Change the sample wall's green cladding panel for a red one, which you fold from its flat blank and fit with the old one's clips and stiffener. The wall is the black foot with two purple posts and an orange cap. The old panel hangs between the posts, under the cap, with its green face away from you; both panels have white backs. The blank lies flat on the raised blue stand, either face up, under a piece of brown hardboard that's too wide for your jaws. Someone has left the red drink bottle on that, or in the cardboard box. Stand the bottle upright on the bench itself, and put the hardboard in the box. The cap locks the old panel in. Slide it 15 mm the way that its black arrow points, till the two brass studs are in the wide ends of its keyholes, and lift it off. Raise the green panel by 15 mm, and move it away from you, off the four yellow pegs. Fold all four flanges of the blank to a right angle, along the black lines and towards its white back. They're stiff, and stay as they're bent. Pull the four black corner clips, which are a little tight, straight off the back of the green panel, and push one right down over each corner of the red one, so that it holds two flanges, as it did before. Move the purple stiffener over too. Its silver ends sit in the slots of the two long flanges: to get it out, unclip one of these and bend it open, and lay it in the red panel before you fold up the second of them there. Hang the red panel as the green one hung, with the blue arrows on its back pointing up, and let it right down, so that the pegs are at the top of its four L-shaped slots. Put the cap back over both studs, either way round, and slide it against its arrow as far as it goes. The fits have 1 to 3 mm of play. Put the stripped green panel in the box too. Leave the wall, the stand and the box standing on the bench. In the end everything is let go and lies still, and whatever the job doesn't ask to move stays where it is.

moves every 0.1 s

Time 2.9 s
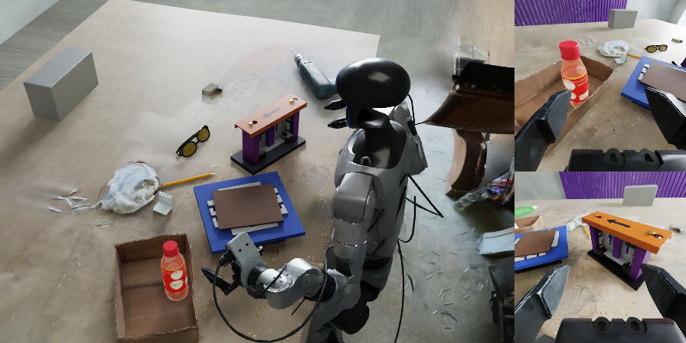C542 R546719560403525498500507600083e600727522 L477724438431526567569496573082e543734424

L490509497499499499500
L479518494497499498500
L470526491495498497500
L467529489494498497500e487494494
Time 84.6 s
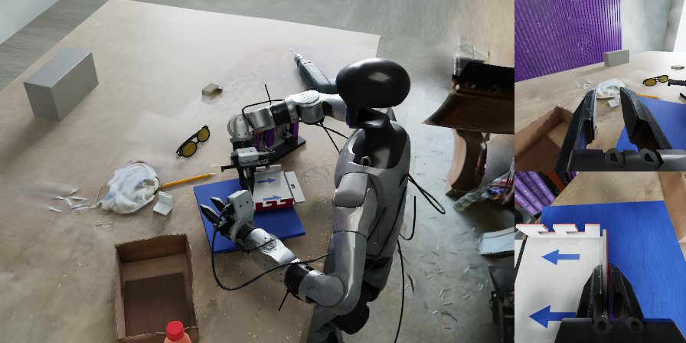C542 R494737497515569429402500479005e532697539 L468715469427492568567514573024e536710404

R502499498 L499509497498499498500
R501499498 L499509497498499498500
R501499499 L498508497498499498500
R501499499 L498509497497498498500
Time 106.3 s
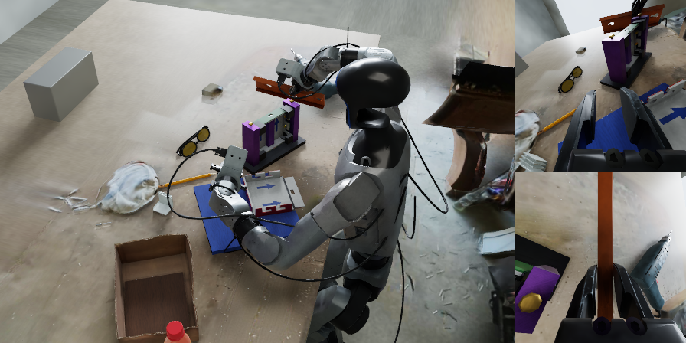C542 R523724602464574557536454581016e577678558 L482727520509522597595526485024e507717435

R531525523471525508490
R528526520474520512490
R529527518477517513490
R523526515484512513490
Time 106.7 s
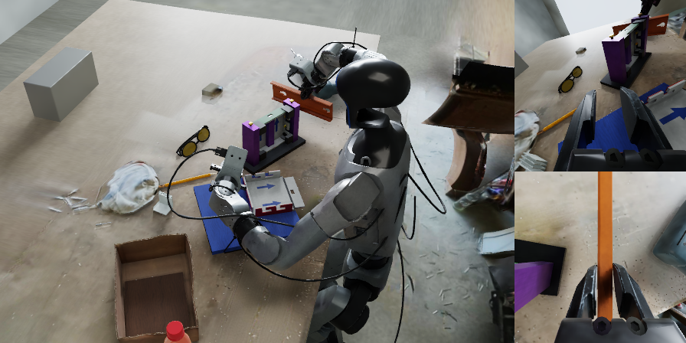C542 R534736609467587536561490579016e575682559 L482727520509522597595526485024e507717435

R516524511488508513490
R510520508494505508490
R504516505498503505490
R501507504
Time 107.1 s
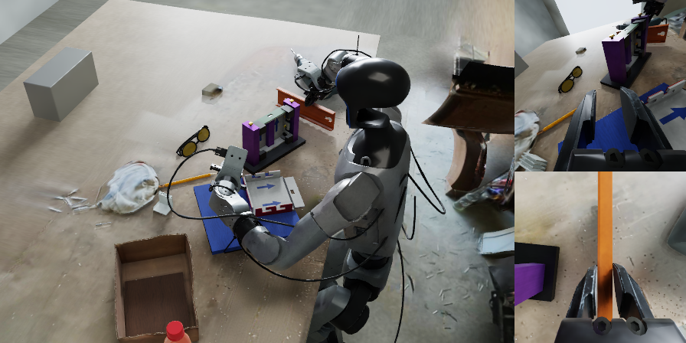C542 R537744610462587531565501576016e574687560 L482727520509522597595526485024e507717435

R502502503
R501498503
R501498503
R501498503
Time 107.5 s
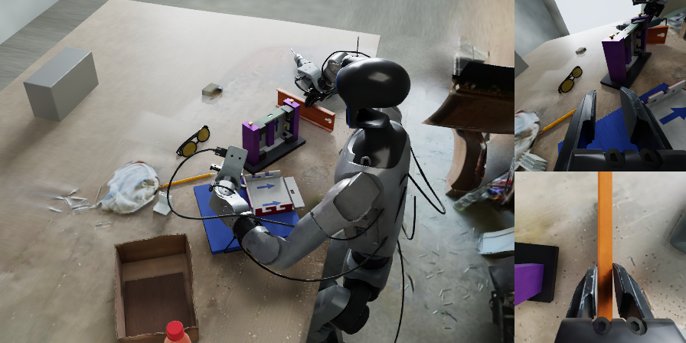C542 R537744610461587531565502576016e574687560 L482727520509522597595526485024e507717435

R502498503
R502498503
R501498502
R501498503
R501498502
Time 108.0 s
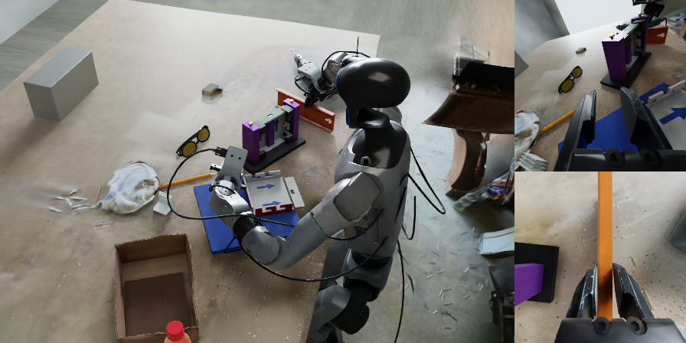C542 R537744610461587531565502576016e574687560 L482727520509522597595526485024e507717435

R502497503
R502497503
R502497503
R502497503
R502497503
R502497503
R502497503
R502497503
R502497503
R502497503
R502497504
R502497503
R503497503
R501498502
R501498502
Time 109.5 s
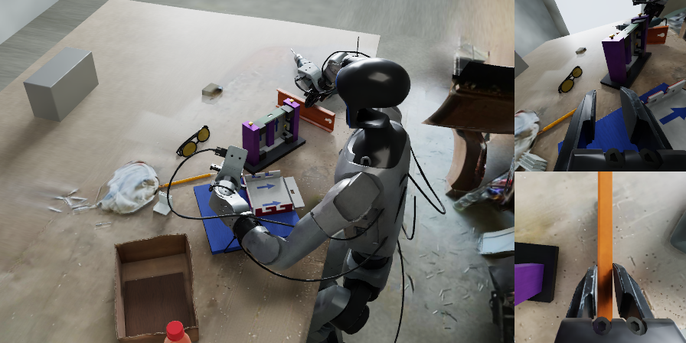C542 R537744610461587531565502576016e574687560 L482727520509522597595526485024e507717435

R501498503
R501500503
R502502503
R501502502
R501504502
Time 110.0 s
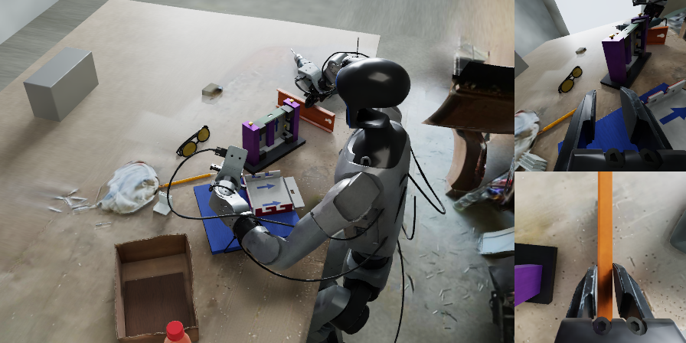C542 R537745611461587532566502575016e574688560 L482727520509522597595526485024e507717435

R501504502
R502504502
R503504502
R500500500
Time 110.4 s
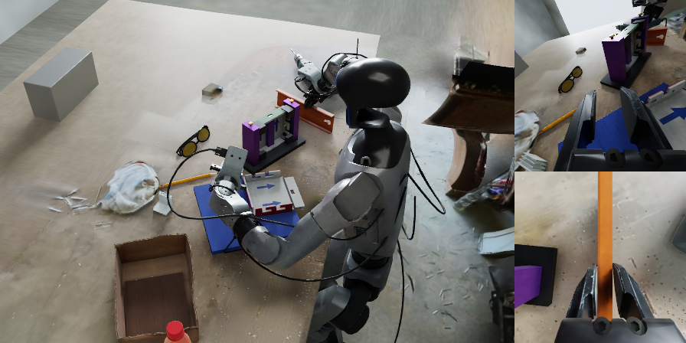C542 R537745611460586532566502575016e574689560 L482727520509522597595526485024e507717435

hold
hold
hold
hold
